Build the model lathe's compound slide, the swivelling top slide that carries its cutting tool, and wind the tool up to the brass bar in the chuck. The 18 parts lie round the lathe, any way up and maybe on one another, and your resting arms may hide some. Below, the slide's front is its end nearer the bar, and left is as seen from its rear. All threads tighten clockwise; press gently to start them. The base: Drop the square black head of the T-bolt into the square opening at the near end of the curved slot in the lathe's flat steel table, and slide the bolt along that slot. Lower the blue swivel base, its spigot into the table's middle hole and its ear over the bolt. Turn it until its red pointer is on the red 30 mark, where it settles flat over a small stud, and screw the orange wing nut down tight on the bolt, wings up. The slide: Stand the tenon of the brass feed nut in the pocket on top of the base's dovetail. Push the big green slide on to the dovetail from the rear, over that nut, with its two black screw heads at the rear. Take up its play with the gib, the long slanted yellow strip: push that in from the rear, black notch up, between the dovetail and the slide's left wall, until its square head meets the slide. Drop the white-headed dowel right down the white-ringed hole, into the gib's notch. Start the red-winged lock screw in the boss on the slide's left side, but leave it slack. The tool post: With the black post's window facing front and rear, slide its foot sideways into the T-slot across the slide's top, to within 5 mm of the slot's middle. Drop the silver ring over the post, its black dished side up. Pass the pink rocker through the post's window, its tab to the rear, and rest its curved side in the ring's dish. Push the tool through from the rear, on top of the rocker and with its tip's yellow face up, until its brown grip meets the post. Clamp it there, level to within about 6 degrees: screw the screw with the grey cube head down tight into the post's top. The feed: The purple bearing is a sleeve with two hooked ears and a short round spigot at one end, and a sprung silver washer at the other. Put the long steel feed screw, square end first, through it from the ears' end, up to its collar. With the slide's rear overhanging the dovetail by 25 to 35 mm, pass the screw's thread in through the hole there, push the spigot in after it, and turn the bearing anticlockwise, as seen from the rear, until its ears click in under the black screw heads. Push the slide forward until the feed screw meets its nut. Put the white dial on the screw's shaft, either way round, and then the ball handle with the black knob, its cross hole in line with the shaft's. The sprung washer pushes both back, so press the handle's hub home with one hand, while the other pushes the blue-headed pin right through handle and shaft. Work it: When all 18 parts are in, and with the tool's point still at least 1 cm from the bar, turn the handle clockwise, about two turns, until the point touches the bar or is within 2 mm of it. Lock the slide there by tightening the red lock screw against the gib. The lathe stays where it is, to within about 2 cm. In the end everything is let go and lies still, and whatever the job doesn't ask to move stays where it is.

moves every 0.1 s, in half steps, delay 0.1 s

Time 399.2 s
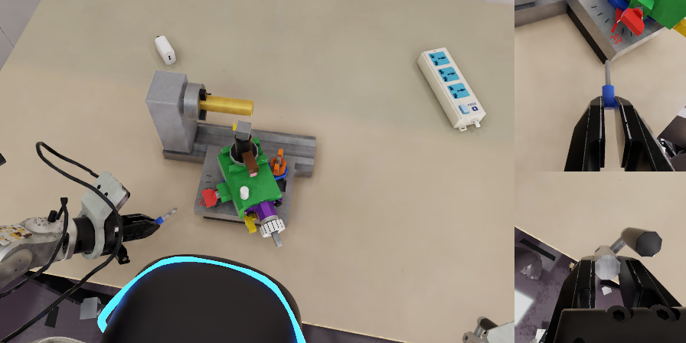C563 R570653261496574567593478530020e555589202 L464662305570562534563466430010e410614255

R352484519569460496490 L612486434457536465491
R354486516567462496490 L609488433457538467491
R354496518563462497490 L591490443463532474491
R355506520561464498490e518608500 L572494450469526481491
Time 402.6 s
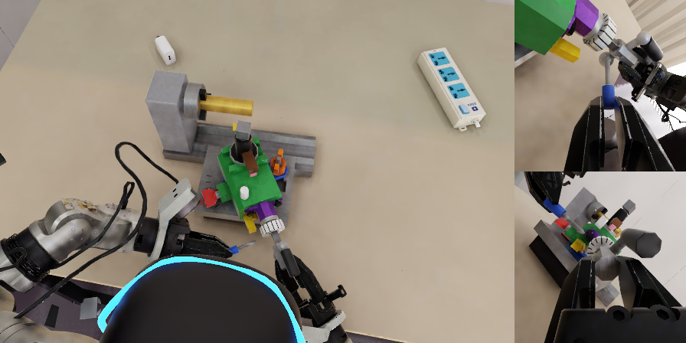C563 R509655291452480585570432523020e547646215 L492655292591542493526431432010e417629268

R498500511
R499500504
hold
hold
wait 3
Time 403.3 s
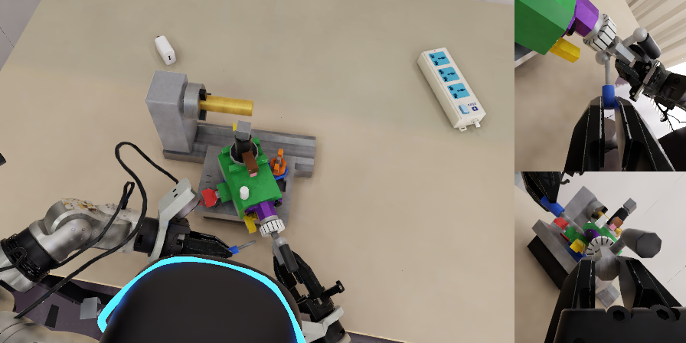C563 R508655292452480586570433523020e546647216 L492655292591542493526431432010e417629268

hold
hold
R498498509501500498490
R493498514503500495490
R493498514503500495490
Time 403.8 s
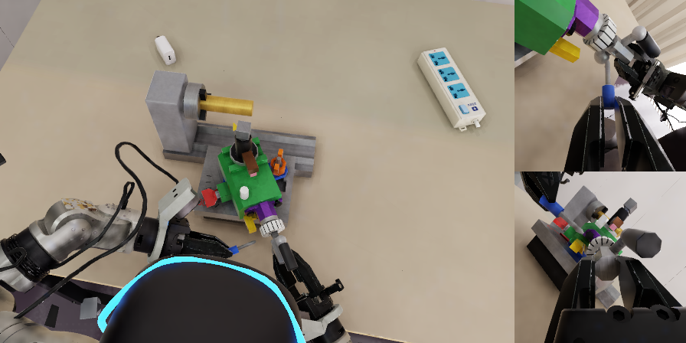C563 R508655293452480585569432523020e546647217 L492655292591542493526431432010e417629268

R493500514
R493500514
R494500516
R494500516
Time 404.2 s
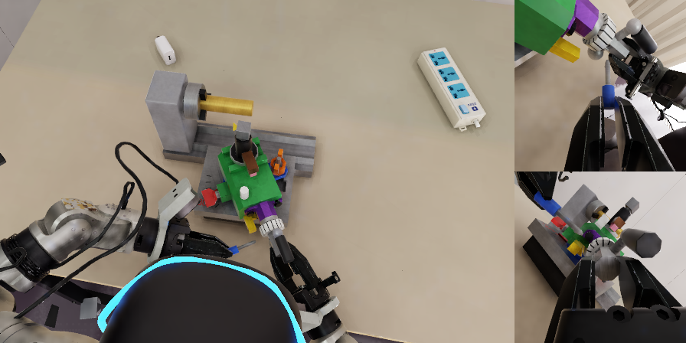C563 R507655295452480585569431523020e545648218 L492655292591542493526431432010e417629268

R495500512
R496500507
R497500505
R497500505
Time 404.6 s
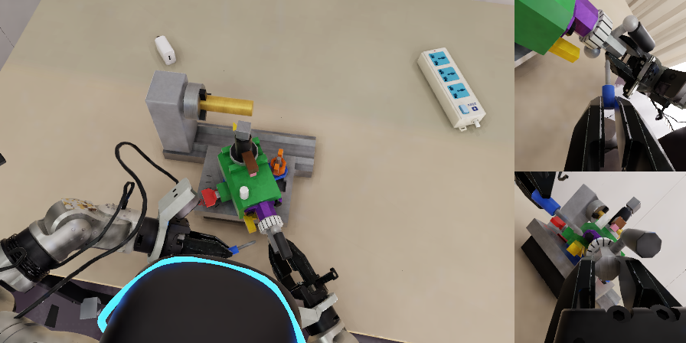C563 R506655296452480585569431523020e545648219 L492655292591542493526431432010e417629268

R499500504
hold
R499500504
R497498505
R497498505
R497500505
R499500504
R499500504
hold
R499498504 L507500502499502502491
R499500504 L512500505499504504491
R497498505 L514500509499504506491
R497498505 L514500507497504505491
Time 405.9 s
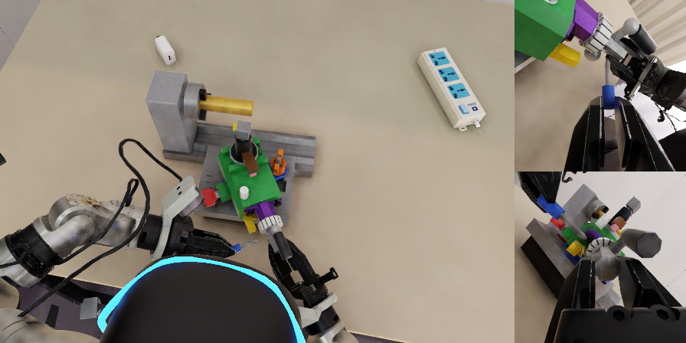C563 R506655297452480585569431523020e545649219 L493656293590544492526433431010e418629269

R499500504 L512498505497504503491
R499498504 L507498502
R499498504
R497498505
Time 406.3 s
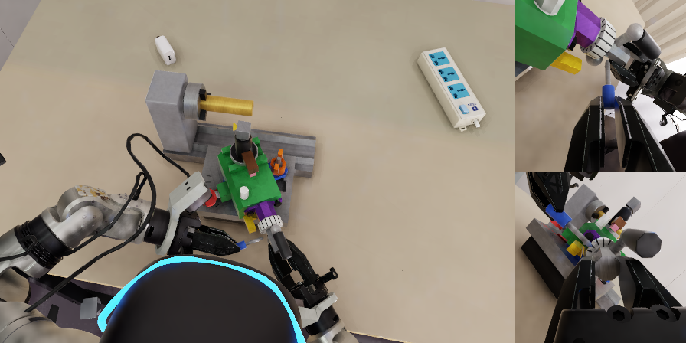C563 R506655297452480585569431523020e545649219 L494656294588546490527433431010e420630272

R497498505 L502496500
R499498504 L502496500
R499498504
R499498504
R497498505
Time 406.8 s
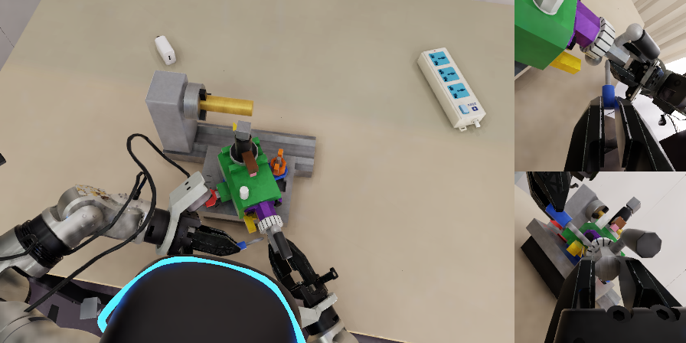C563 R506655297452480585569431523020e545649219 L495656293588545489526432431010e420630272

R497498505
R499498504
R499500504
R499498504
R497500505
R497500505 L504500501
R497498505 L509498504
R499500504 L509500504
L507502502
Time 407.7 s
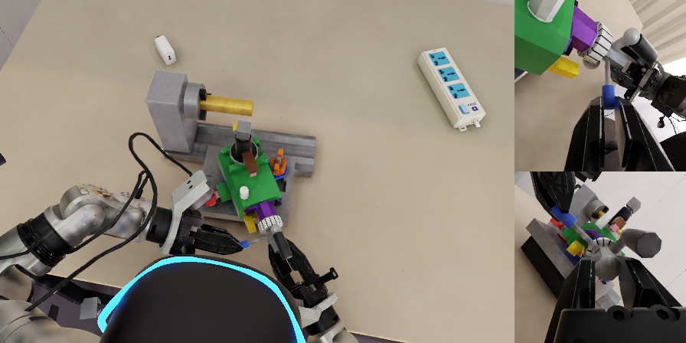C563 R506655297452480585569431523020e545649219 L496655294589545489526432431010e421630273

R499498504 L504504501
R499500504 L505502503
R497498505 L507502502
R497498505 L507500504e514516505
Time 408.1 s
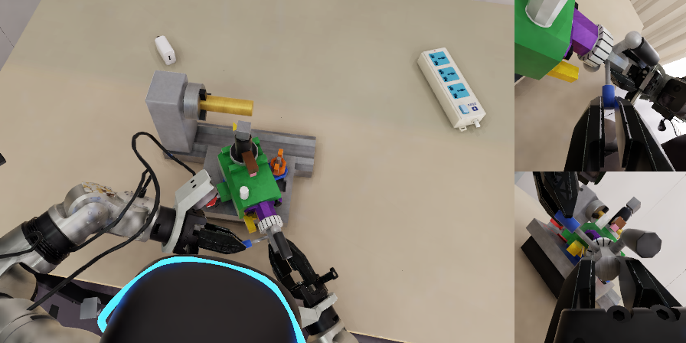C563 R506655297452480585569431523020e545649219 L497655294589545489526432431010e422631274

R497498505 L511500504e515520505
R499498504 L512498505
R499498504 L507500502
R499498504 L504500501
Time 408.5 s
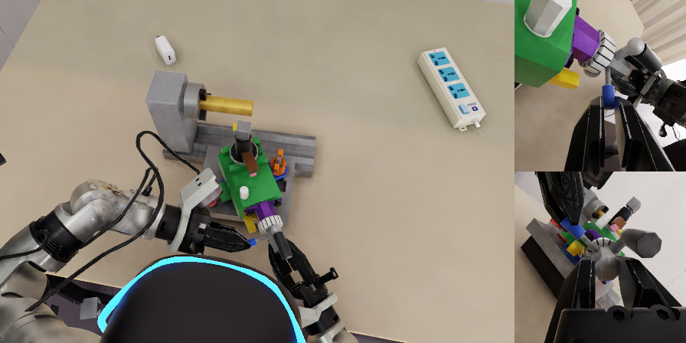C563 R506655297452480585569431523020e545649219 L499655295588545489527432432010e424633274

R499498504
R499498504
R497498505
R497498505
R497498505
R499498504
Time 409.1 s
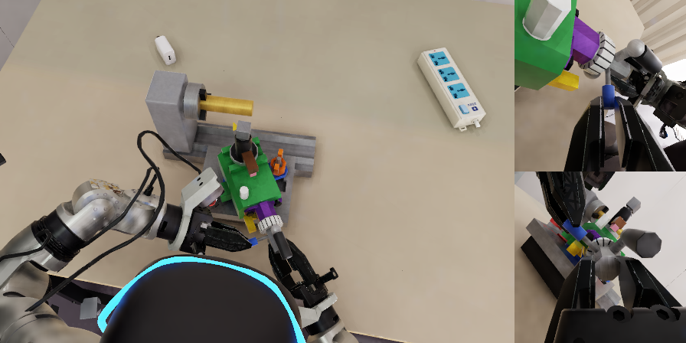C563 R506655297452480585569431523020e545649219 L499655295589545489527432432010e424633275

R499500504
R499498504
R497498503
R497500503
R497498505
R497500505 L507498502498500500491
R499500504 L514498505
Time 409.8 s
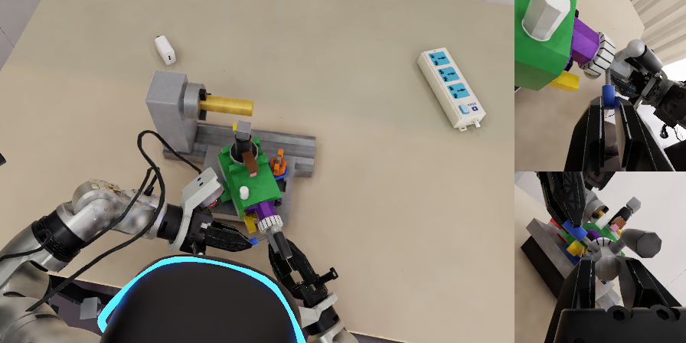C563 R506655297452480585569431523020e545649219 L499655295588546489527433431010e425633275

L514498505
L514498505496500501491
R497500505 L514498505
R497500505 L511500504
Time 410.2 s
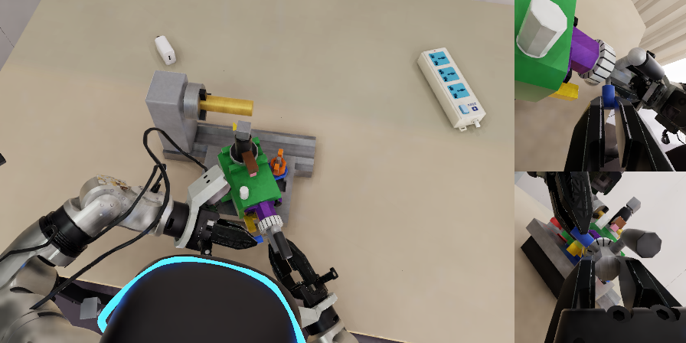C563 R506655297452480585569431523020e545649219 L501655296588547489527433431010e426634277

R499500504 L511500504e515516505
R499500502 L513498503e519518504
R499500502 L509498504
R497498503
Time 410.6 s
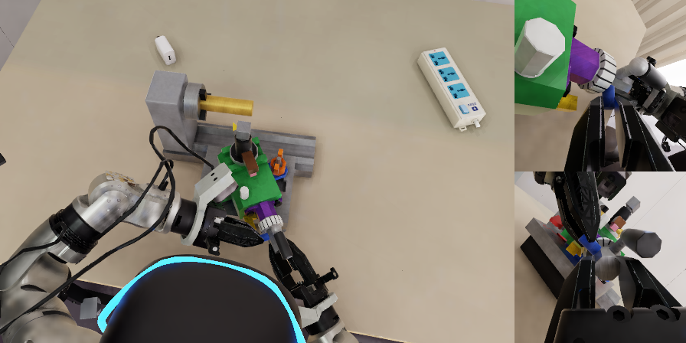C563 R506655297452480586569431522020e545649219 L503656297588547489527432432010e429636278

R497498503
R497498503
R497498503
R497498503
R497498503
R497498503
R497498503
R497498503
R497498503
R497498503
R497498503
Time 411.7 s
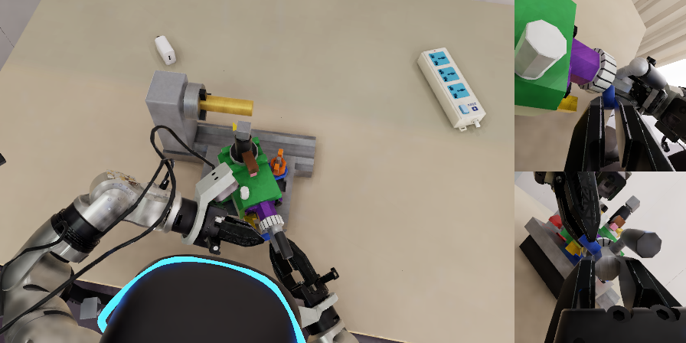C563 R507655297453480586569431522020e545649219 L503656297588547488527432432010e430636278

R497498503 L500500500500500500514
R497498503 L500500500500500500507
R497498503
R497498503 L496504501
R497498503 L496504501
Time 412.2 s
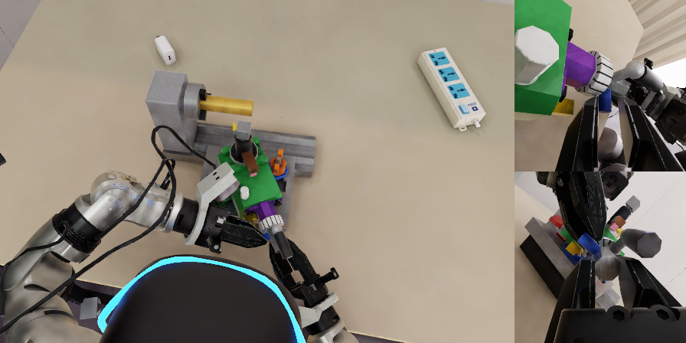C563 R507655297452480586569431522020e545649219 L504655297588545488526432432017e430636278

R497498503 L496502501
R497498503
R497498503 L470496495502500500500
R497498503 L442490489
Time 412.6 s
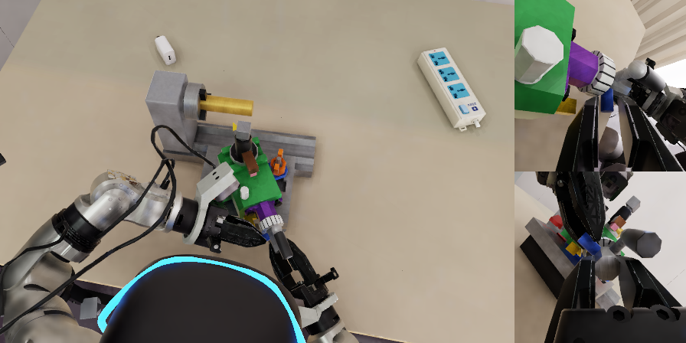C563 R507655297452480586569431522020e545649220 L503655297588546489527432432017e428635276

R497498503501500498514 L429488511525502494509
R499498502501500498512 L433486537548504486509
R509500477501500498510 L441486563568504482506
R521502450 L444486575575506480500
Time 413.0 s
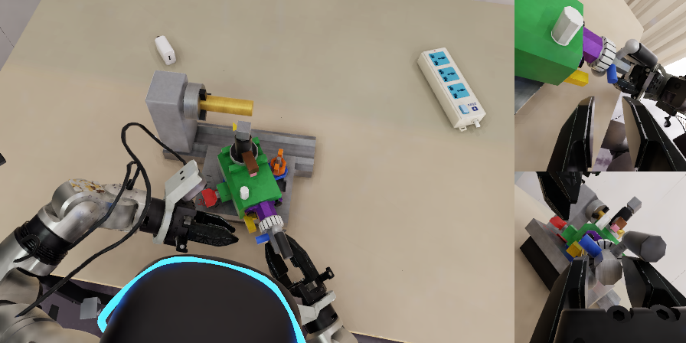C563 R506655297452480586569431523030e545648219 L492653299591542494522441423025e422633271

R531494431494500508510 L447486579580506481500
R532486429485500516510 L443492579580504481500
R536474434471500532506 L447494570572504483500
R539466441459500543500 L451496561563502487500
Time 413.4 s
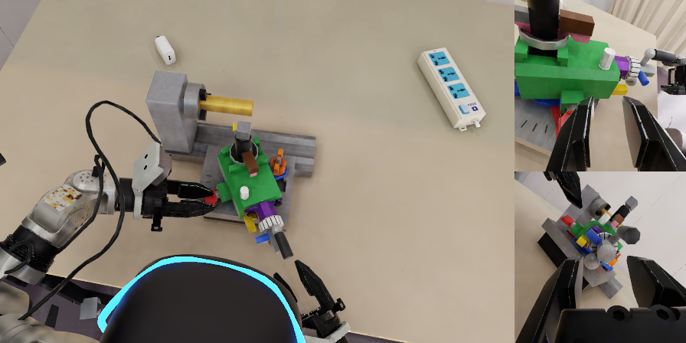C563 R511655285452485587571436529039e549642210 L484649312596528507514477404026e420634267

R533464457450500551500 L468502537540500495500
R526468471449502553500 L481504517521500501500
R518474488447502554500 L492506502505500503500
R513482495445502552500 L496504499
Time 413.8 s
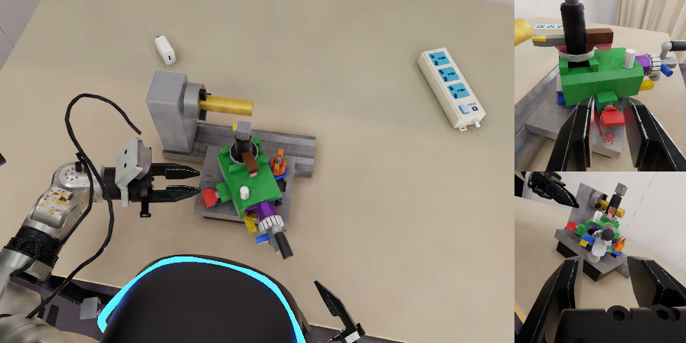C563 R516650277453500588585472545040e556628204 L479649318597520512512498401026e422637268

R508486500444502550500 L496504499
R506492501442502551500 L496506499
R499494506442502551500 L496506499
R497496513442502551500 L498504499
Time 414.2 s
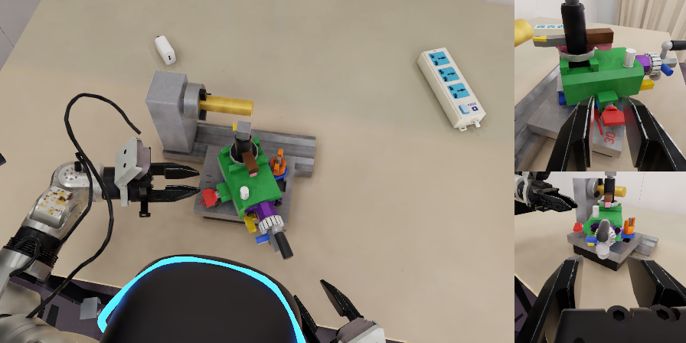C563 R517648277451513586587508548040e561619206 L479649318597521512512499401026e422637268

R490498525442502551500
R486500534442502551500
R482504537445502546500
R480510536448500539500
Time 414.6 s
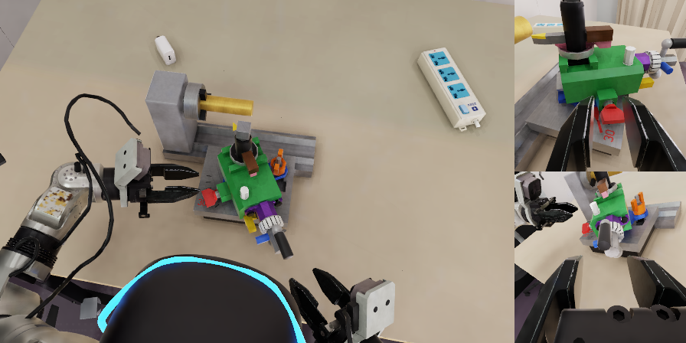C563 R514646283446525580579547539040e564615213 L479649318597521512513498401026e422637268

R488512519466500522500
R499514506480502511500
R508514498492504500500
R509508502
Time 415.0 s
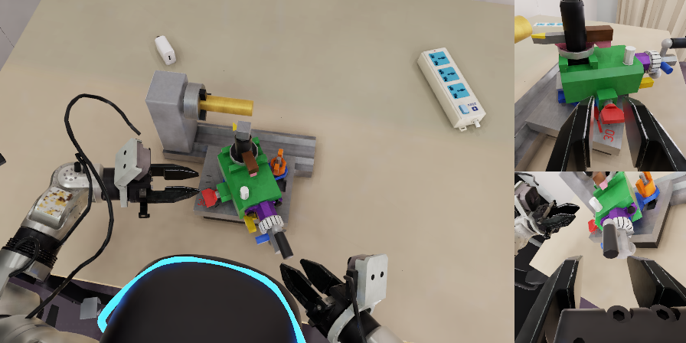C563 R511647286441530575570564530040e565616217 L479649317597521512513498401026e422637268

R509506502
R509504502
R507504502
R505500503
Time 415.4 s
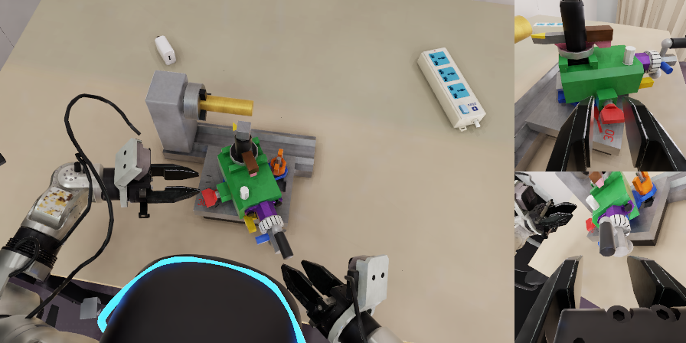C563 R512647286441531575571564529040e565616217 L479649317597521512512498401026e422637268

hold
hold
hold
hold
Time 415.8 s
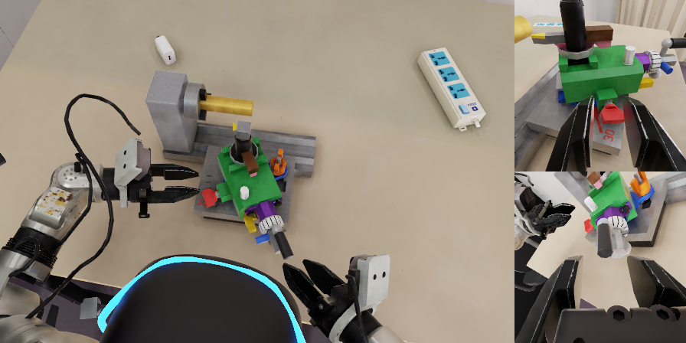C563 R512647286442531575571564528040e565617217 L479649317597521512512498401026e422637268

R496502509
R491504514
R488506517498500500500
R489512513
R488510511
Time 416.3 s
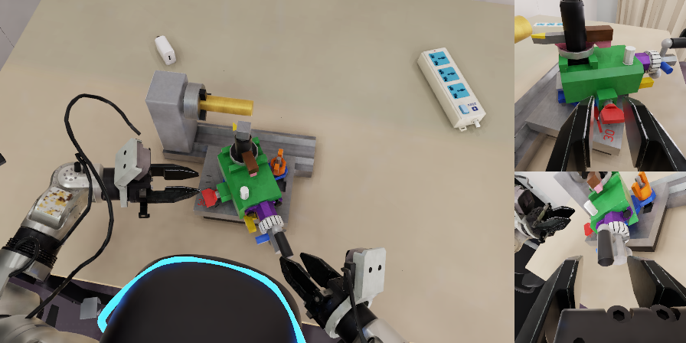C563 R511647289442531576572563529040e565620219 L479649317597521512512498401026e422637268

R488510511
R488508511
R490506511
R495504505
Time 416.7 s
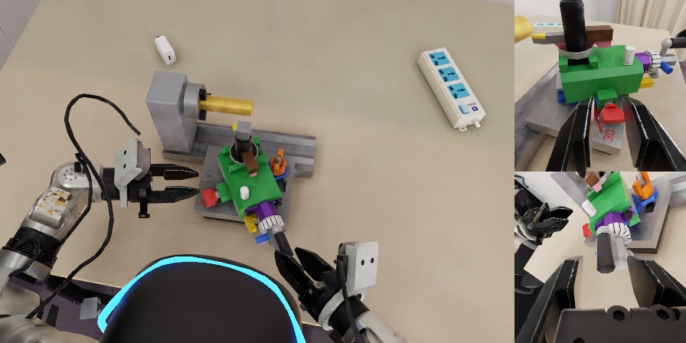C563 R510649291443531576572564528040e564624221 L479649317597521512512498401026e422637268

R496502501
R498500499498500500460
R496500499498500500460
R496500499500498500474
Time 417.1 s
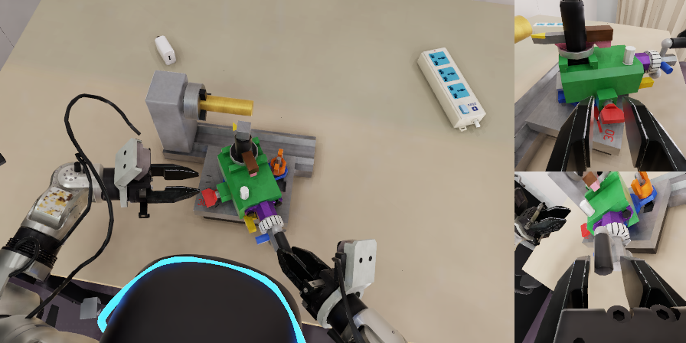C563 R510649292443532576572564527021e564624222 L479649317597521512512498401026e422637268

R496500499500498500486
R498500500500500500486
R498500500500500500486
hold
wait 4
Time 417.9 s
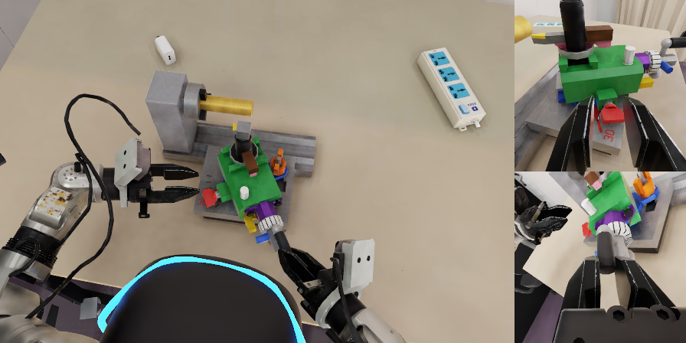C563 R509649291443532575572564528015e564625222 L479649317597521512513498401026e422637268

hold
R507500502
R512502505
R521506511
R529510518
R534518521
R536526520
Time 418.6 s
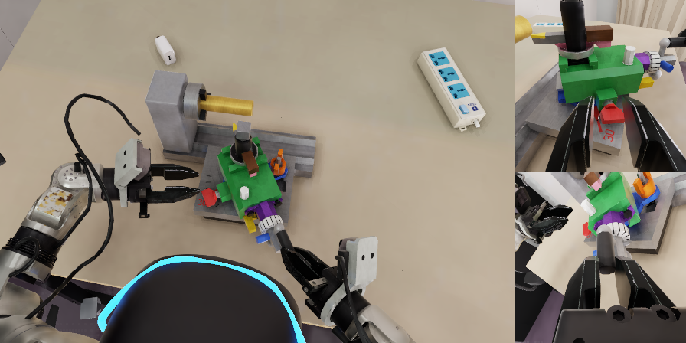C563 R510650292440531574570565530015e564624222 L479649317597521512513498401026e422637268

R531536517499506496490
R515534511
R503530505
R499530504
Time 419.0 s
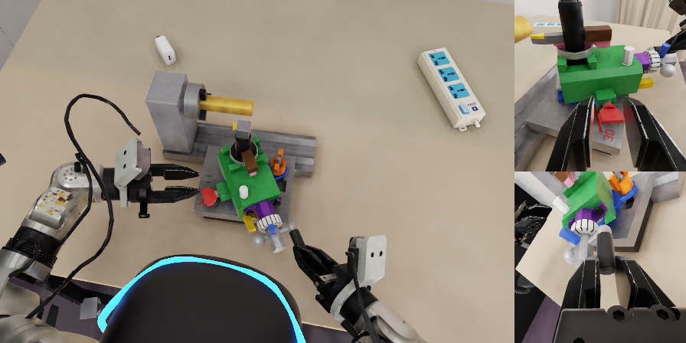C563 R515656294443534575572565526015e564626222 L479649317597521512513498401026e422637268

R492528502
R487526499
R480522494
R478518493
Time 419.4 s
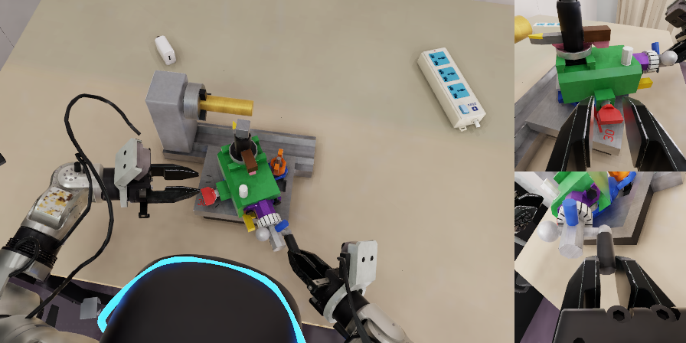C563 R513662294442533575571565526015e562631223 L479649317597521512513498401026e422637268

R473510492
R471504490
R469496489
R466490488
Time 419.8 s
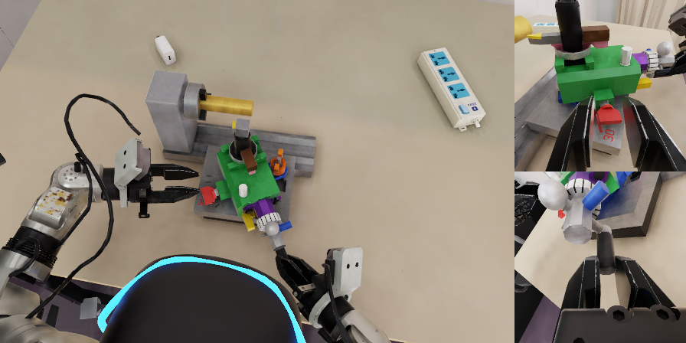C563 R508664293443533575572564526015e560634222 L479649317597521512513498401026e422637268

R469480489
R469474489
R475466491
R478460495
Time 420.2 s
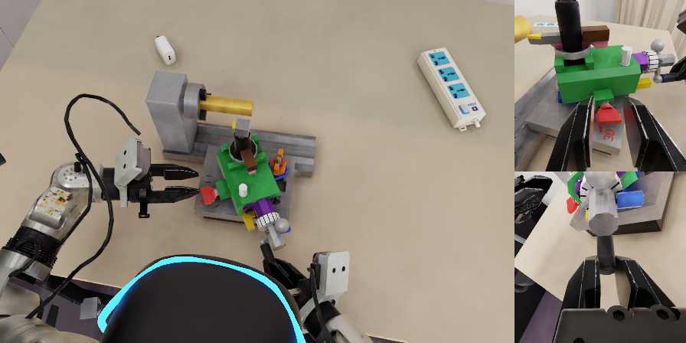C563 R503662291444534575573564525015e559636222 L479649317597521512513498401026e422637268

R487456499
R495454503
R504454507
R511456512
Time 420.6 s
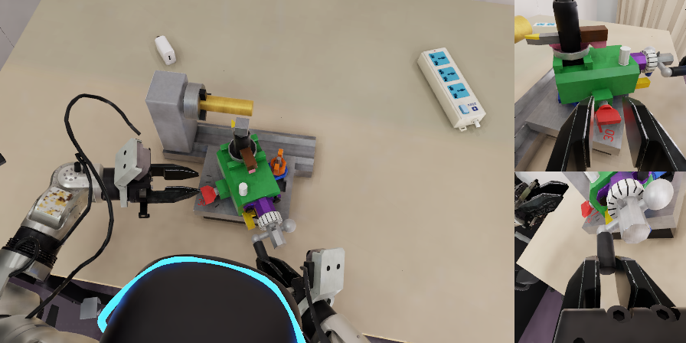C563 R501656290443534574573563527015e560635224 L479649317597521512513498401026e422637268

R520460516
R525462519503502503490
R532468523505504503490
R537476524505504503490e509482496
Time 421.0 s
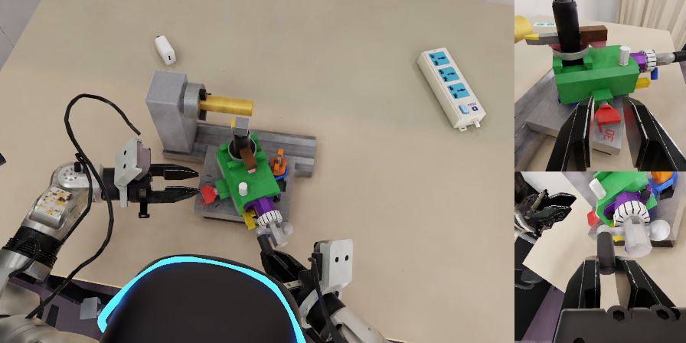C563 R503651291441534573572564528015e562631225 L479649317597521512513498401026e422637268

R541488527504506501490
R546494530504508501490
R549502532506510499490
R553512535505512497490
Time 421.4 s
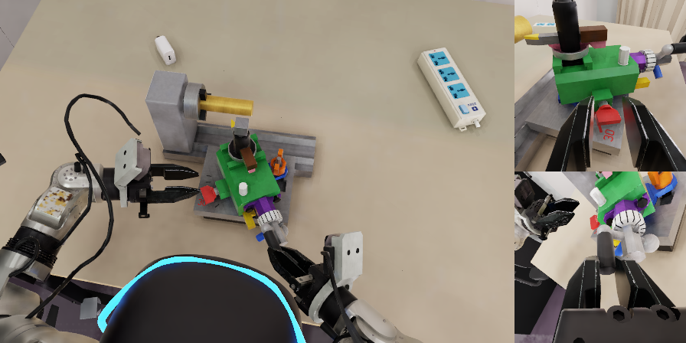C563 R505650292436532570568567531015e563628224 L479649317597522512513498401026e422637268

R556522538504516493490
R561530539504518489490
R561530539503522487490
R561534539500526484490
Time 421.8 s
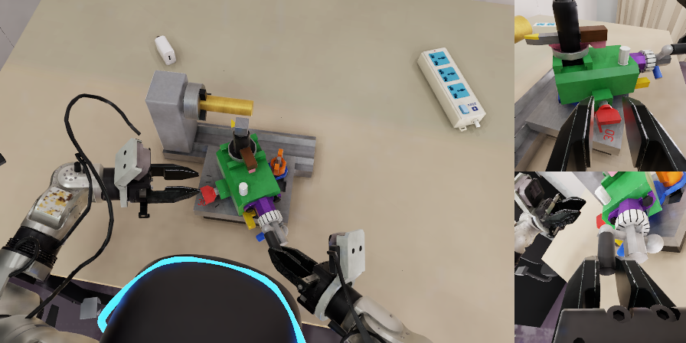C563 R505650292430527567562570536015e563629224 L479649317597522512513498401026e422637268

R563540539498528482490
R563544540498530482490
R563550540497530480490
R563554540495530479490
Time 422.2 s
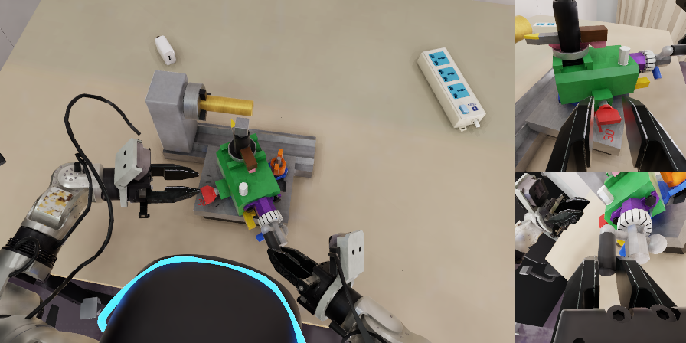C563 R505650292429524566560570539016e562630224 L479649317597522512513498401026e422637268

R561558541495530479490
R563556540492530477490
R565556540492530477490
R570550543492532475490
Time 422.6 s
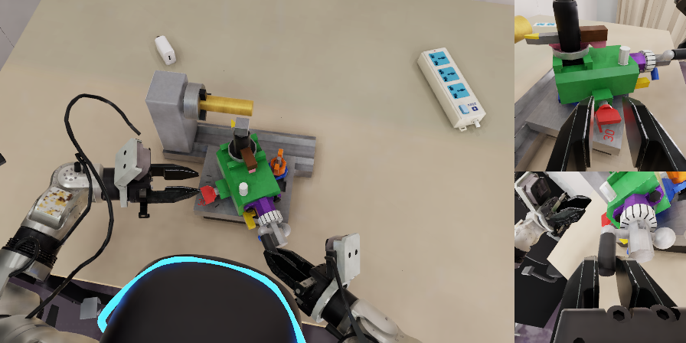C563 R503652292428522566558571540016e561631224 L479649317597522512513498401026e422637268

R572548542492532475490
R576542543494534475490
R577532545498534476490
R579524547501534477490
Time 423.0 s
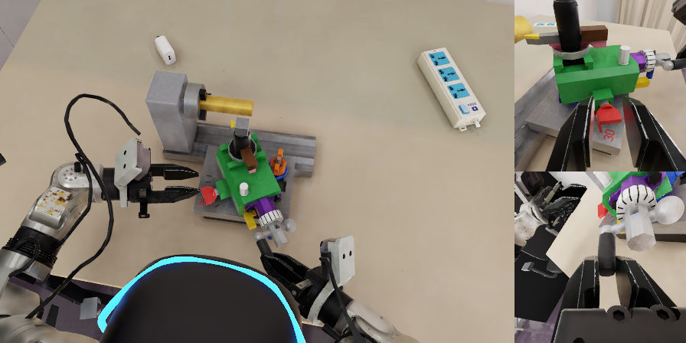C563 R502655291427525564558572538016e561633224 L479649317597522512513498401026e422637268

R577522547501534477490
R577516547503534479490
R575510546506532480490
R566494546511528485490
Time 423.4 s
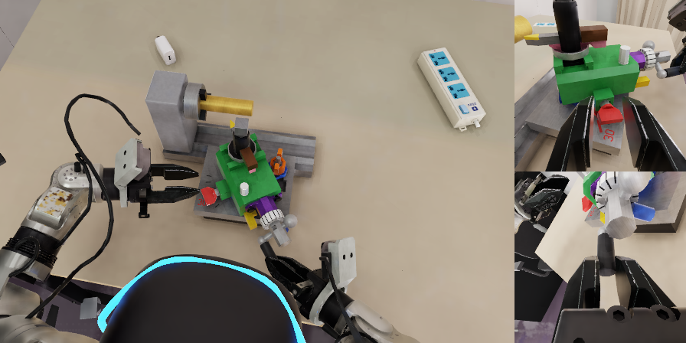C563 R506661292433534566565570530015e561633224 L479649317597522512513498401026e422637268

R539474536517516494490
R514474523513508501490
R514474523513508501490
R514474523513508501490
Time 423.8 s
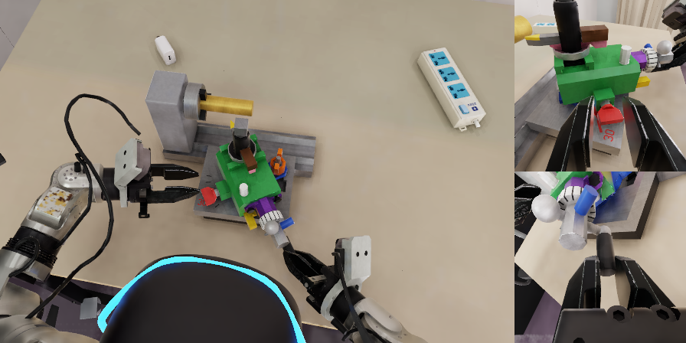C563 R511662294440537571571566526015e561632224 L479649317597522512513498401026e422637268

R514474523513508501490
R514474523513508501490
R514474523513508501490
R514474523513508501490
R514474523513508501490
R514474523513508501490
R514474523513508501490
R511478520513508501490
R508480517513508501490
R507484513513508501490
R504488509513508501490
R501490506511506502490
R500494502509504502490
